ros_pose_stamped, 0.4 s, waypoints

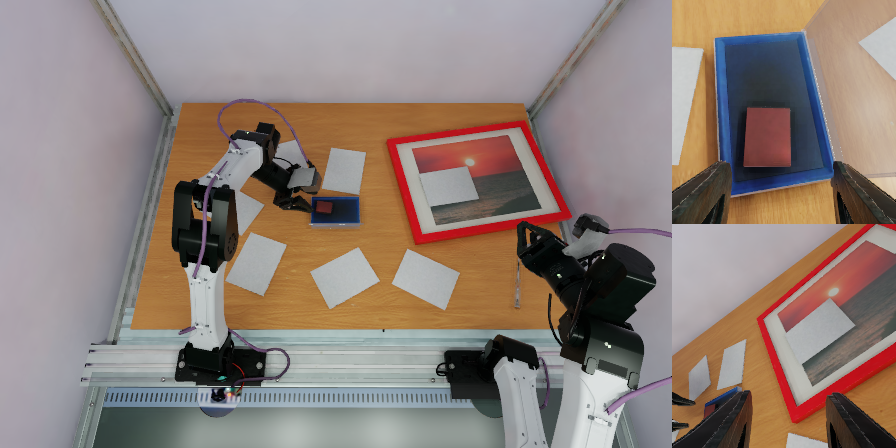R 227 -316 279, 89 10 -45, -19 -81 -55, 37. L 399 113 68, -16 -69 -70, -99 15 8, 49. Camera -34 54 891, 41 -1 -91, 1 -100 1
right_pose: {position: {x: 0.2266, y: -0.3157, z: 0.2792}, orientation: {x: -0.818, y: 0.232, z: -0.487, w: 0.198}}
right_gripper: {position: 0.0370}
left_pose: {position: {x: 0.3995, y: 0.1134, z: 0.0681}, orientation: {x: 0.611, y: -0.691, z: 0.223, w: 0.315}}
left_gripper: {position: 0.0490}

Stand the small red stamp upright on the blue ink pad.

right_pose: {position: {x: 0.2267, y: -0.3157, z: 0.2795}, orientation: {x: -0.818, y: 0.232, z: -0.487, w: 0.198}}
right_gripper: {position: 0.0358}
left_pose: {position: {x: 0.4056, y: 0.1105, z: 0.0750}, orientation: {x: 0.592, y: -0.679, z: 0.279, w: 0.332}}
left_gripper: {position: 0.0496}
